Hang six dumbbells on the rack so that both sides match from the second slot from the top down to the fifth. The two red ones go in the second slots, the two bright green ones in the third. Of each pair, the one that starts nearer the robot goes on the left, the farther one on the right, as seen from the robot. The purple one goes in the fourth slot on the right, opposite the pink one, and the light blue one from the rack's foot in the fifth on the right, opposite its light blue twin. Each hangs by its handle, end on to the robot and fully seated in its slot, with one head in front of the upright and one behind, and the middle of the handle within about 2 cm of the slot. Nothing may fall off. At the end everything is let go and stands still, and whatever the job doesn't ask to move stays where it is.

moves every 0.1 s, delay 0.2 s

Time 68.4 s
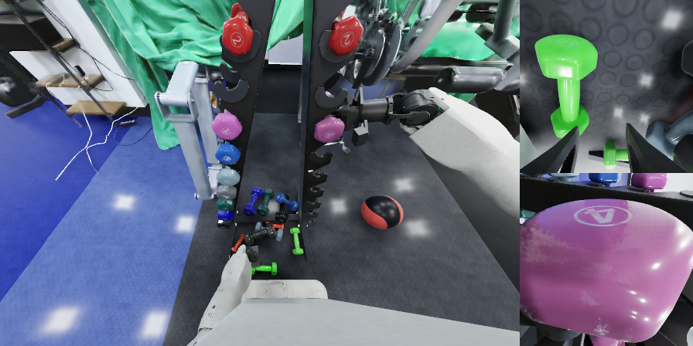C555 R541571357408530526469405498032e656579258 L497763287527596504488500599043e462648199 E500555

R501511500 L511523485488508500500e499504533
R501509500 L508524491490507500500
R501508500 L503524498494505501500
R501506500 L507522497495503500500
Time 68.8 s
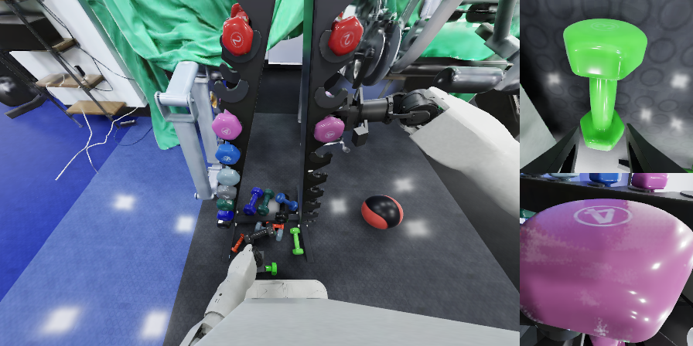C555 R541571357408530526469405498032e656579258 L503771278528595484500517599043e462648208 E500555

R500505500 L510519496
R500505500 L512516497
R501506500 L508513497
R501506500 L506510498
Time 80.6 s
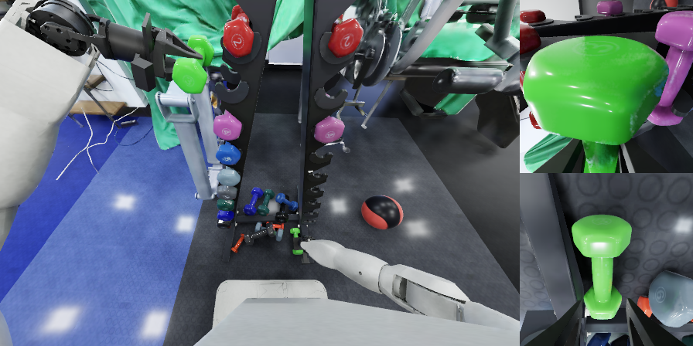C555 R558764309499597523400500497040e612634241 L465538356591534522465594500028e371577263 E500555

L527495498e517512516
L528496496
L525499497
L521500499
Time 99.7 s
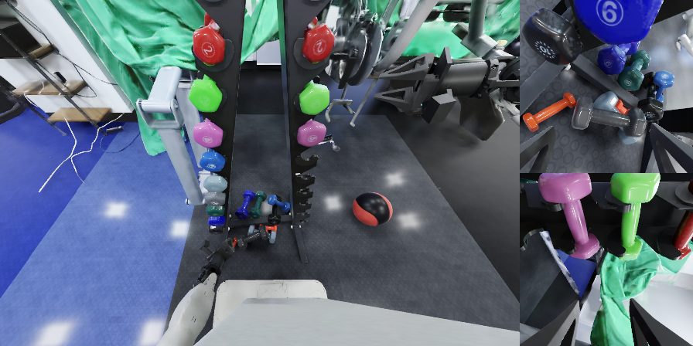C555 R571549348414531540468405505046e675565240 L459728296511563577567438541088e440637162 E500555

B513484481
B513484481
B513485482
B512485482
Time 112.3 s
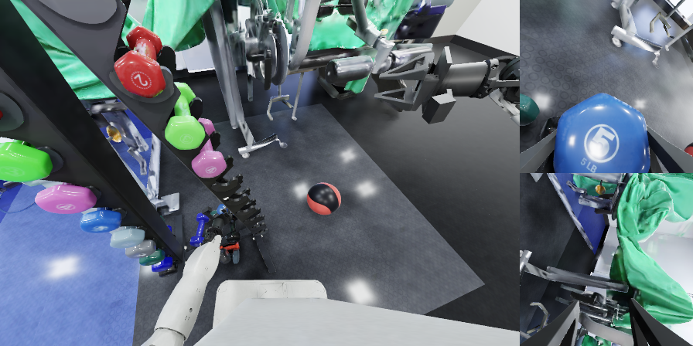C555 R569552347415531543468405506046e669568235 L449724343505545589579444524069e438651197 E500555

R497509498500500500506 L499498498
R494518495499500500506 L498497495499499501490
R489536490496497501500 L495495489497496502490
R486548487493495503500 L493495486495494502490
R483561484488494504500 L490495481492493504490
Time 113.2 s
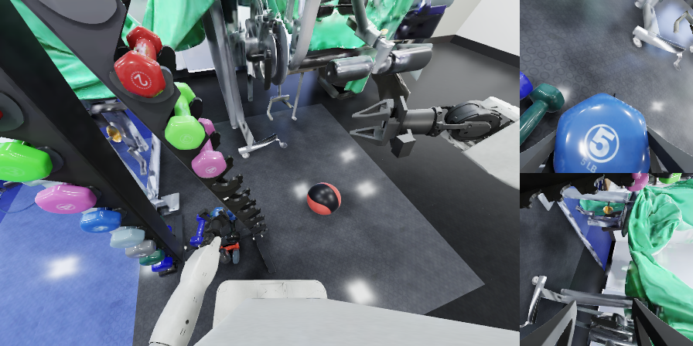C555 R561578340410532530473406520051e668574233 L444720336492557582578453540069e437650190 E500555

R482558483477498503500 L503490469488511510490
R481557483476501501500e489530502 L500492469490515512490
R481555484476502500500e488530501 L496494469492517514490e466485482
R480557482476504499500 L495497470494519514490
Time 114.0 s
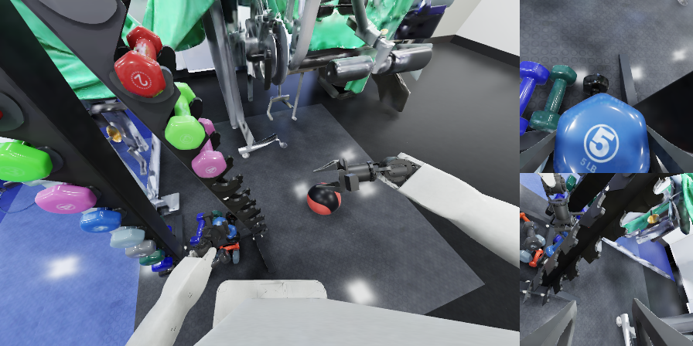C555 R546623326410542508477436574051e661593235 L452711317507570571596477514069e418641179 E500555

R479556481479506496500 L495499477501520511490
R479558479479504497500 L494499479502520510490
R478558479480504498500e477536497 L495499481504519510490
R477559479482503500500e475538495 L497498483505519509490e469478505
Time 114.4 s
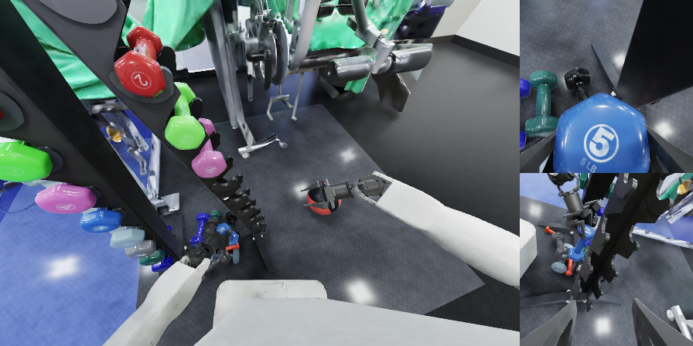C555 R539645318413550502481464591051e655603235 L458708308526569567596483480069e402631179 E500555

R475561475482501501500 L499498484505518508490e473480506
R474562475484499504500 L502498485505516507490
R473560477487499506500 L506497485505515506490
R470558477490497509500 L510496487503512507490
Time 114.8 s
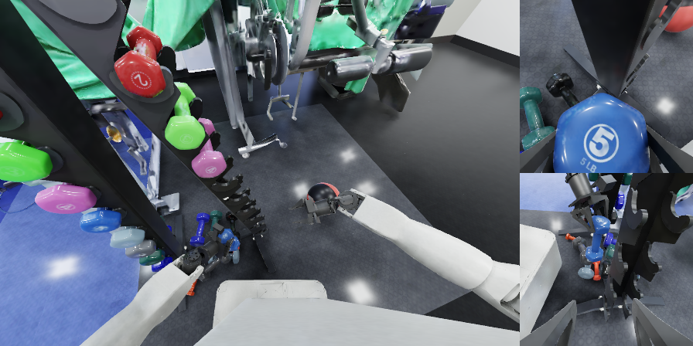C555 R532666311414550493484485598051e648614234 L462706302541568561587490452069e391624182 E500555

R467557475491495511500 L513494490503508508490
R461553476493495512500 L513494495502499509490
R458550478495496512500e449539496 L515495498501493508490
R470529486497497508500e465526496 L506499501502492506490
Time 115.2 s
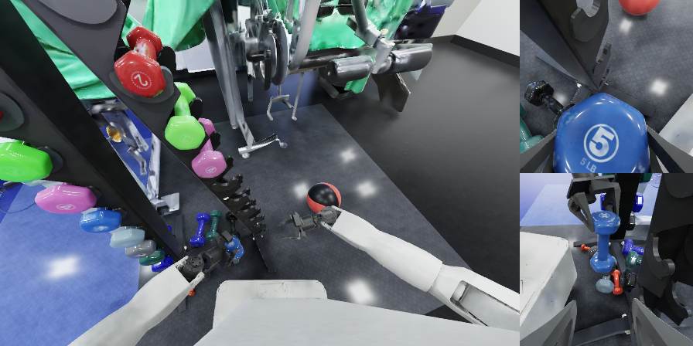C555 R521692301409538482480499598051e633629233 L472703292551570550573495431069e384619186 E500555

R468524486498498505500 L503501500501493505490
R464526486499498504500 L502502499501492506490
R466522490 L500503500501492506490
R467511490 L501502499501493504490
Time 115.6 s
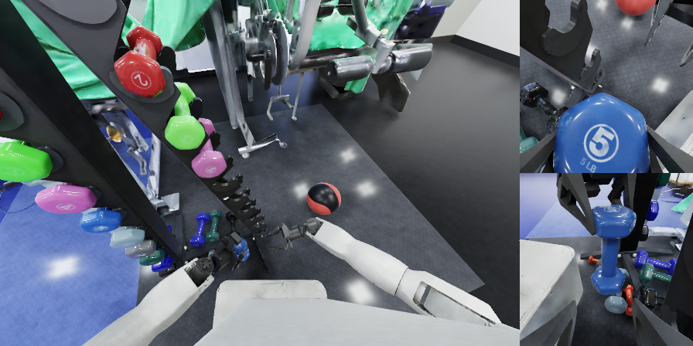C555 R508705293407528477476501597051e619639231 L479700290548572550574497433069e388622184 E500555

R482502497 L497503499501495504490
R496501502 L492505500502495504490
R502502502 L488507502502495505490
R502502502 L487507503502495505490
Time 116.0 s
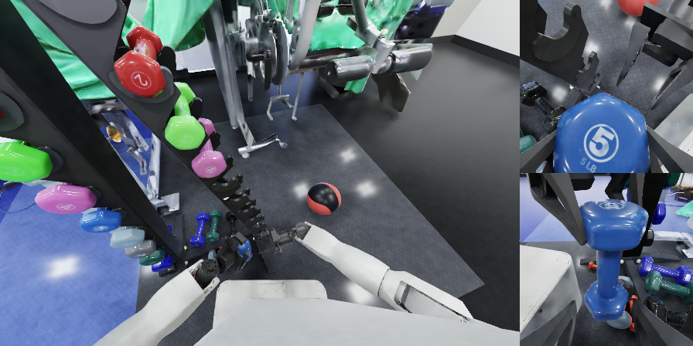C555 R497709290406525475475501597051e611643232 L483699289547572551576496435069e390624183 E500555

R502501502 L487507504502495505490
L487507504502495505490
L489506503502496504490
L493504501501498502490
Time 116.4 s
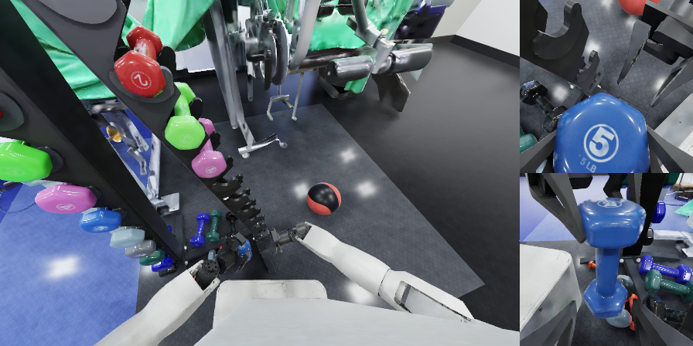C555 R498709290406525475475501597051e611643232 L482699289545573552577498436069e390624183 E500555

L498503499
Le503503497
hold
hold
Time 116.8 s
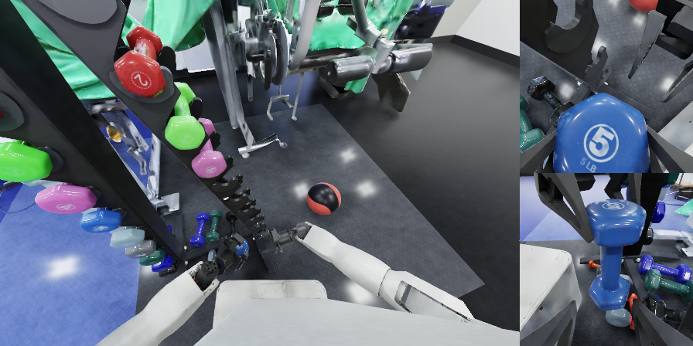C555 R498709290407525475475501597051e612643232 L480701289542573554579501438069e391624182 E500555

hold
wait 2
R492504500
R484507500500500502500
R474508498
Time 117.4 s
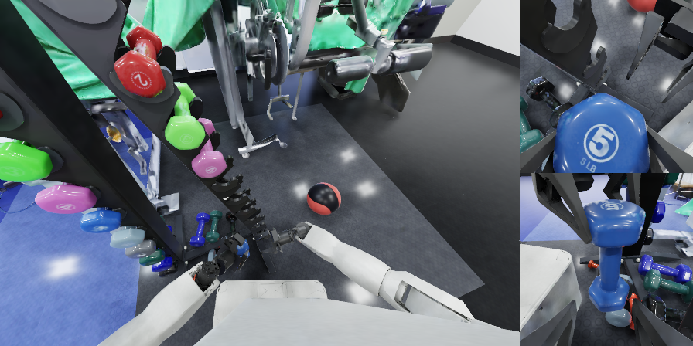C555 R498710290407526476475501597051e611643232 L480701289542573554579500438069e391624181 E500555

R466507496
R464507492499499502500
R465507493
R478504495
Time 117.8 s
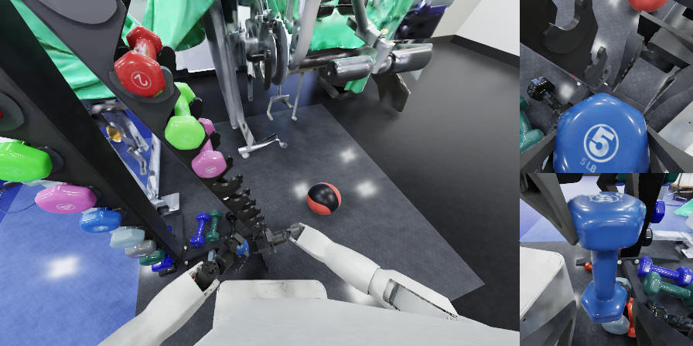C555 R490713290406524476476501597051e605645233 L480701289542573554579501438069e391624181 E500555

R482503495
R483504496
R487504497
R486502496
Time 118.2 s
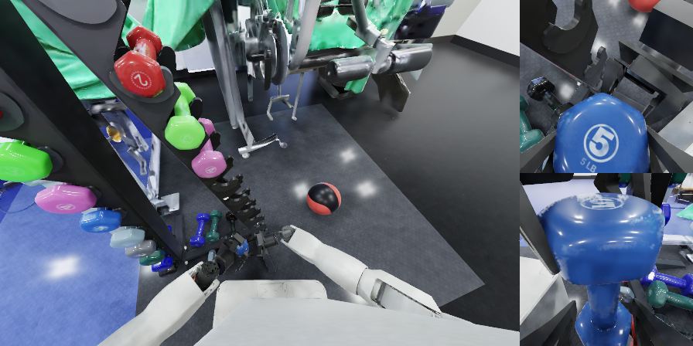C555 R481715288406523476475501597051e598648234 L480701289542573554579501438069e391624181 E500555

R486503495
R490503497
R493501497
R495501498
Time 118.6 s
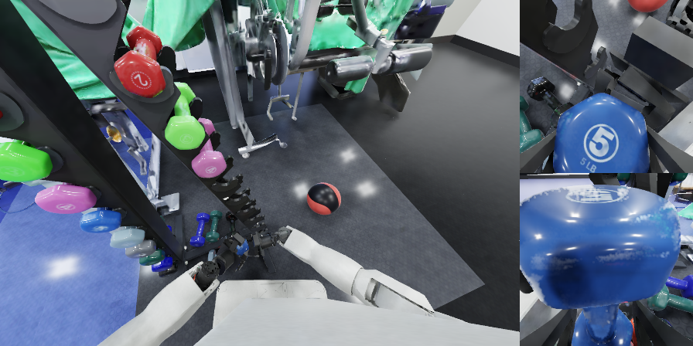C555 R477716288406523476475501597051e595648234 L480701289542573554579501438069e391624181 E500555

R497501498500499500460
R498501498500499500460
R498500499500500500463
R498500500500500500470
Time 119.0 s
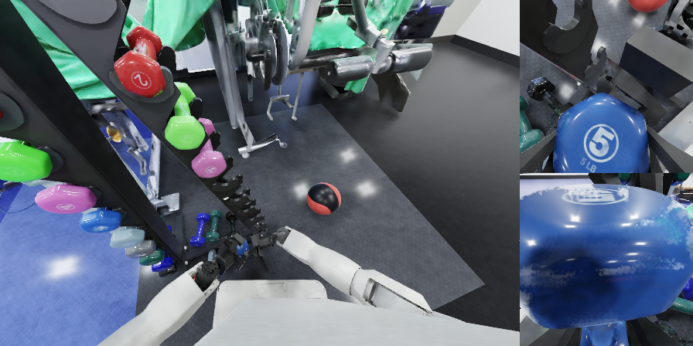C555 R476716287406523475475501597034e594649234 L480701289542573554579501438069e391624181 E500555

R498500500500500500470
R498500500500500500470
R497497502500501502490 L499503498499500501490
R496495503 L499505497498500501490
R495493503500501503490 L498506495497500502490
R496495501 L498506495497500501490
R495493502500501503490 L498507494497500502490
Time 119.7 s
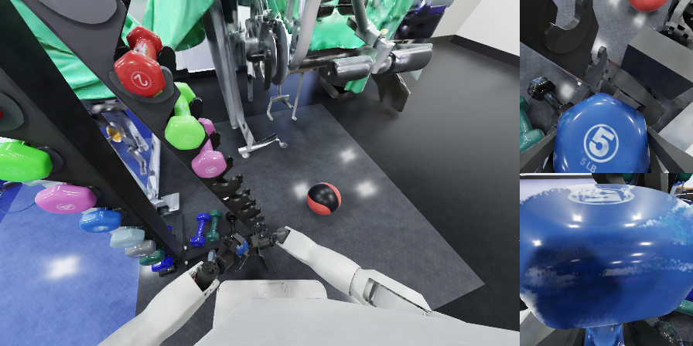C555 R476716287406523475474501597031e594649234 L480701289542573554579501438069e391624181 E500555

R494490504500501504490 L497509493496500502490
R494489504500501505490 L497510492496500502490
R494489504500501505490 L497509493496500502490
R495489505500501505490 L498509493497500502490
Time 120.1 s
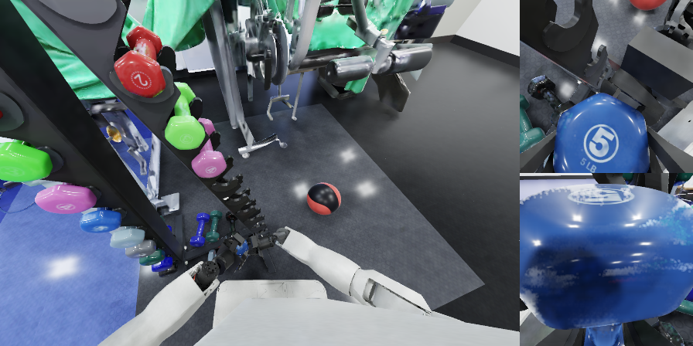C555 R476716286406523475474501597031e593649234 L480701289541574553579501438069e391624181 E500555

R495489505501501504490 L498509493497500502490
R495489505501501504490 L498509493497500501490
R495490505500501504490 L498509493497500501490
R496491504500501503490 L497510493497500501490
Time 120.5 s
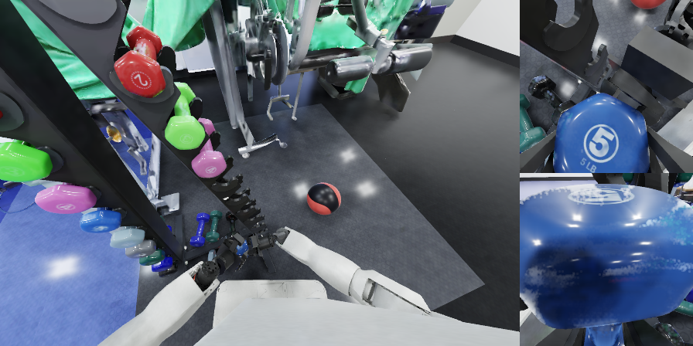C555 R475716286406522475475501597031e593649234 L479701289541574553579501438069e391624181 E500555

R496492503500501503490 L498509494497500501490
R496493503 L497509494497500501490
R496493503 L497509494497500501490
R496494503 L497508495
R496494503 L498508495
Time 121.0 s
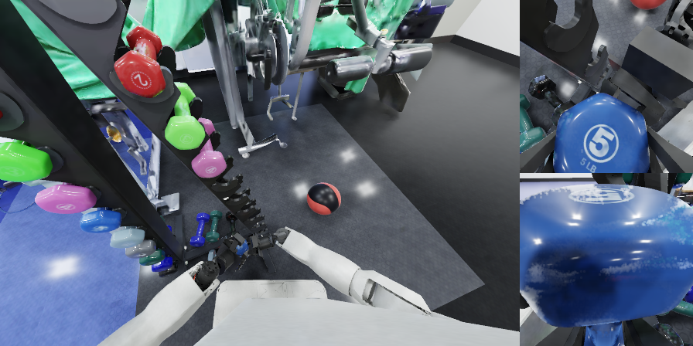C555 R476716286406522475475501597031e593649234 L480700289541574553579501438069e391624182 E500555

R497495503 L498507495498500501518
R497495503 L498507496498500501518
R497495502 L498507496498500501516
R497495500 L495508496
R497496500 L496506497
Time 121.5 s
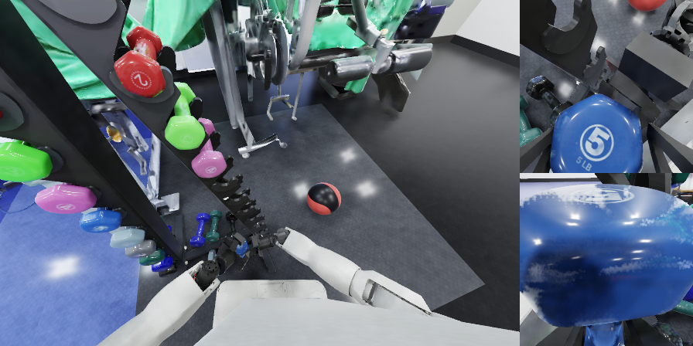C555 R476716287405522476476501597031e593649233 L480700289542574553579500438082e391624182 E500555

R498497499 L498505497
R498497500 L498504498
R498497500 L498503499
R498498501 L499502499
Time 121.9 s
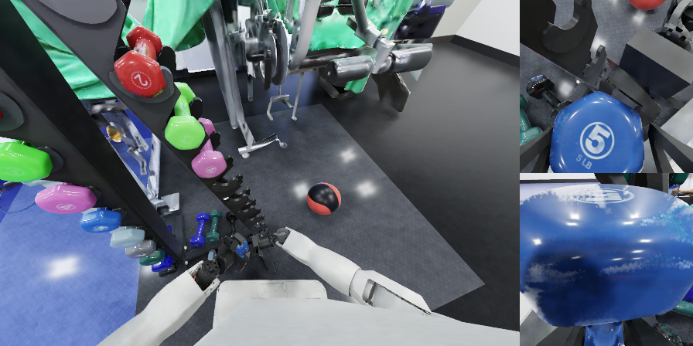C555 R476716287405521476476501597031e593649233 L480700289541575552579500438085e391624182 E500555

L495495495
L491488490
L480480480
L482485482
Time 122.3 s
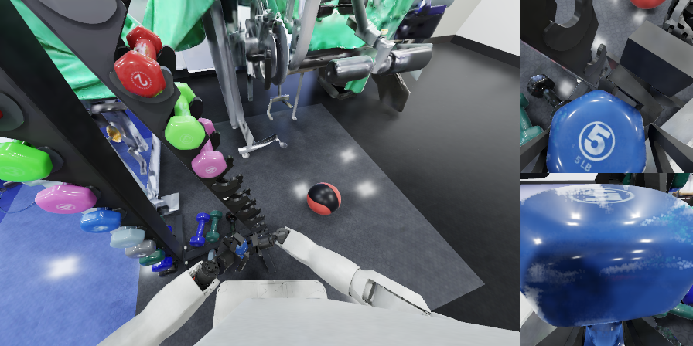C555 R475715287405520476476501597031e593649234 L480700289541575552579500438085e391624181 E500555

L478486478
L485489483
R510500502 L472486479
R520498505 L460488474
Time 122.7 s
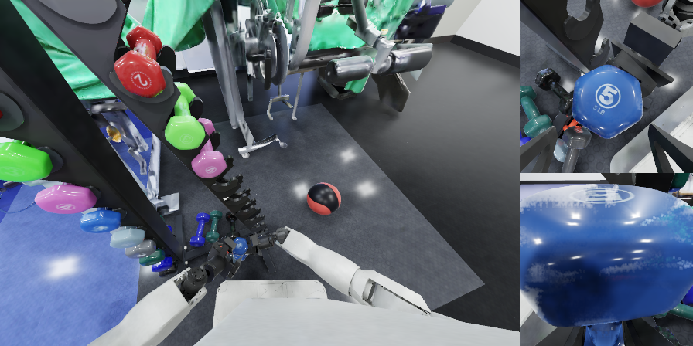C555 R475715287405520476476501597031e594649234 L471692282540575553579501438085e382613177 E500555

R538487510501500499490 L458492476e464445501
R552479515502501499490 L464498475e467449508
R556467517506501497490 L479500483e477466511
R538478512506501497490 L493501491
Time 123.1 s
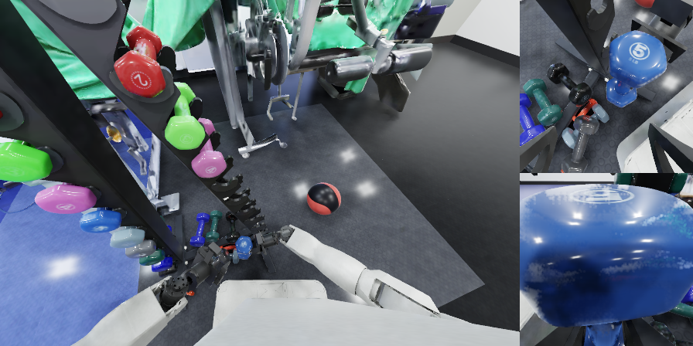C555 R480712288405520475475500597031e597648234 L461688278541574554579501439085e374600176 E500555

R536472509509500496490
R533461509515498495490 L502499501e493496513
R537446511521497495490 L502500501e491494517
R535442521526499496490e543474498 L500499502
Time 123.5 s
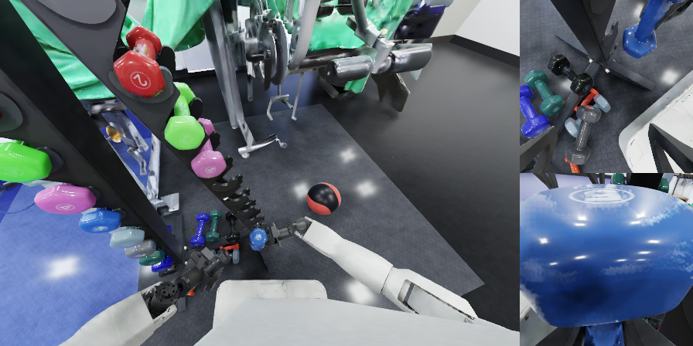C555 R497699294406526477474490596031e615641233 L456688273540575552579501438085e367591179 E500555

R530443531528501496490e537476500 L497498507
R523443532529502498490
R518442528528500500490 L502503496e491493517
R514442529528499502490 L500502498e490491520
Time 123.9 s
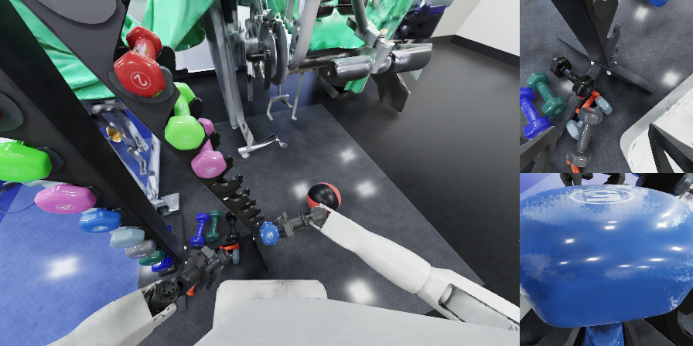C555 R508677299410539481465460585031e630632233 L455688274540575552578501438085e365589183 E500555

R513440536529499503490 L497499503
R511437544529501505490 L496498507
R508433548529501507490 L502502497
R503430549527500509490 L503504494e495495513
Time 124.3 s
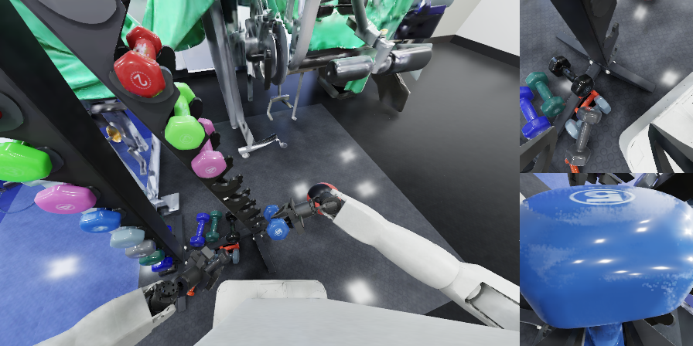C555 R513657305412546485455434560031e637625236 L455687275540575553578501438085e363587187 E500555

R499429548526499510490 L501502498e494494515
R493428548525498511490 L497499505
R488425549524498513490 L496498507
R478423548521498514490 L501503496
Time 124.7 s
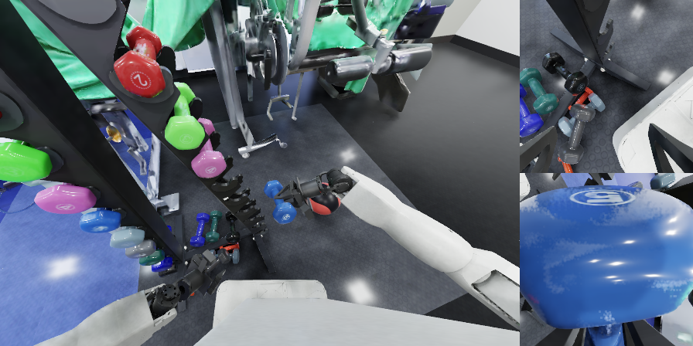C555 R515636317412547489452416527031e637621245 L456688273541575551579499438085e363587189 E500555

R471421548519498515490 L502504493
R461429540514500514490 L500502498e496497509
R454436531510502513490 Le496496510
R459453520504504512490e480491532 L499500503
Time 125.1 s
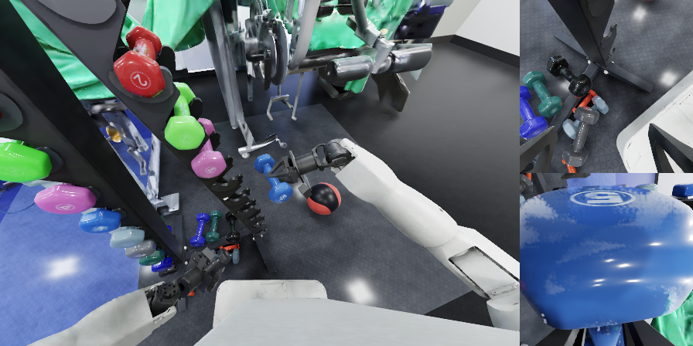C555 R506616328411545489456411494031e629620259 L456688273541575552579500438085e362586190 E500555

R468469514500506510490e490490522 L499500503
R487479517499507508490 L501502499
R499481524499509507490 L501502498
R501481525498510508490
